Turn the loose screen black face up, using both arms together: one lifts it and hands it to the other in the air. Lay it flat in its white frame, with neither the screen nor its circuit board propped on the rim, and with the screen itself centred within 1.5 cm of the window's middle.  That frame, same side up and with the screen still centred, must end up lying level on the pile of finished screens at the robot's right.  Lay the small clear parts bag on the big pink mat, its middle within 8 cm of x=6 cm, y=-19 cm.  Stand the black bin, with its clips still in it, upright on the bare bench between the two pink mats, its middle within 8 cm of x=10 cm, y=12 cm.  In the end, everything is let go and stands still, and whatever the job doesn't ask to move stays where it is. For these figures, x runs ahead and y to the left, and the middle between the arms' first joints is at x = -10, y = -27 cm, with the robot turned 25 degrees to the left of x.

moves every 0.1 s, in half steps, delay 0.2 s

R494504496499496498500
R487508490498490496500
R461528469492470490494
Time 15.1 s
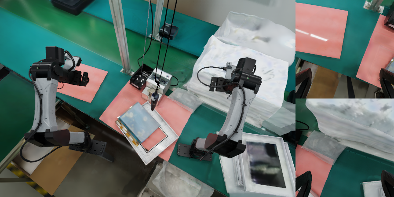C563 R600670355508589544599499484098 L422669365508588546598501481098

R435542449489452485493
R408558426486428478488
R397566413487416473491
R394574408485406469488
R398578406483402470492
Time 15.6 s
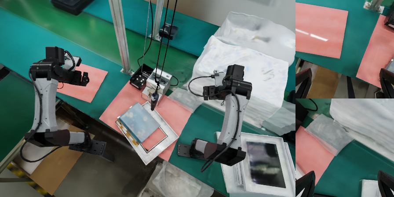C563 R586680344502592538598492516085 L422669365508588546598501481098

R405578407484402472487
R409580406482402473491
R412580402481402475488
R417580400482404477492
R422580400483406479488
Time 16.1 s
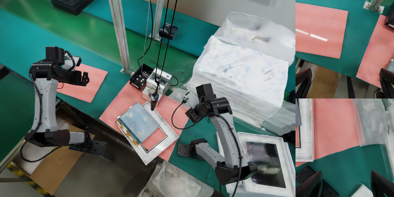C563 R563697324493596527562483577066 L422669365508588546598501481098

R422580402484408478492
R421578405486410482488
R420578406488412481491
R417580405489414483487
R412580402489414485491
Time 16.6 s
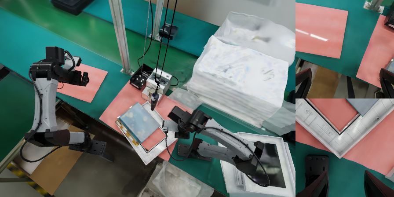C563 R546714300493599509486490598044 L422669365508588546598501481098

R417572409493422488488
R422564416493428494493
R445544441493448499500
R466528460494466500500
R487510479496482500500
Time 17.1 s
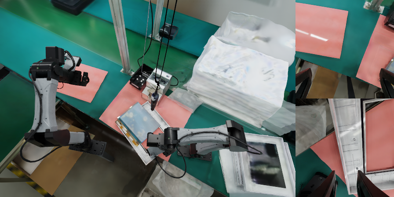C563 R532728285499600505441496581031 L422669365508588546598501481098

R499506487497490497500
R507502491496492495500
R510502492495494493500
R511502491497494493500
R512502493497496493500
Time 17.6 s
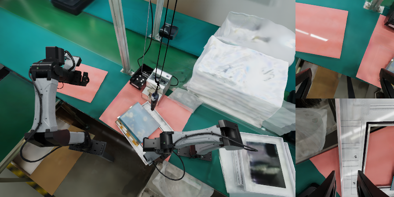C563 R529729284497600504438495578031 L422669365508588546598501481098

R512500493498498494500
R511498495498498494500
R509498496
R506498498
hold
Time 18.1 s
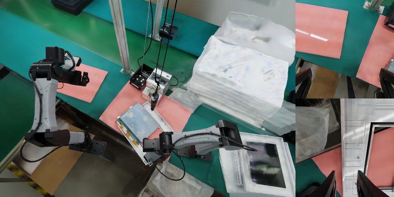C563 R530729283500600503436497577031 L422669365508588546598501481098

hold
hold
hold
hold
hold
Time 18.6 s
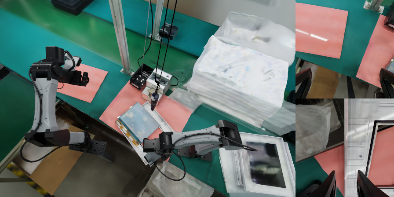C563 R531729283501600503436498577031 L422669365508588546598501481098

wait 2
R500506500
R500512500
R502530499
R503548497
R506560498
R504558498
R496542500
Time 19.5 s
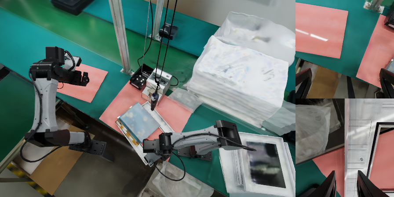C563 R532734282502600503435499576031 L422669365508588546598501481098

R494528500
R496518500
R501514502
R504512500
R507512501
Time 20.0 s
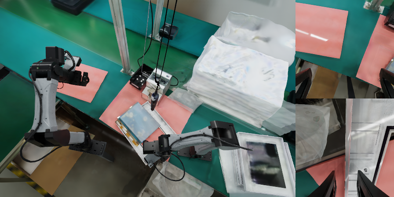C563 R530738282500600503435498576031 L422669365508588546598501481098

R509512501499502498469
R509512501499502498469
R507510501499502498488
R507508501
R507508501
